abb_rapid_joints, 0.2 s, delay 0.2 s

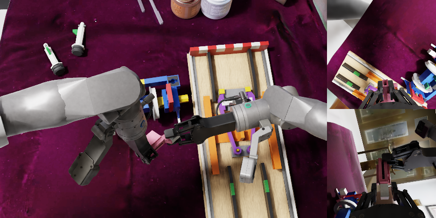R joints 85 35 -128 -74 -40 -54 -56, 358 10 230, -29 96 -7, 16 13 98, 28. L joints -115 34 113 -106 10 -65 -49, 313 66 239, -16 -12 -98, 67 71 -20, 11. Camera 126 13 1113, 32 2 -95, 6 -100 0
T_ROB_R: MoveAbsJ [85.5,34.9,-127.9,-73.7,-39.5,-54.1,-55.6], vmax, fine, tool0;
T_ROB_R: g_MoveTo 28.5;
T_ROB_L: MoveAbsJ [-114.7,33.8,113.4,-106.1,9.8,-65.1,-48.8], vmax, fine, tool0;
T_ROB_L: g_MoveTo 11.4;

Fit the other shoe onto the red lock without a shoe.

T_ROB_R: g_MoveTo 0.0;
T_ROB_L: g_MoveTo 0.0;
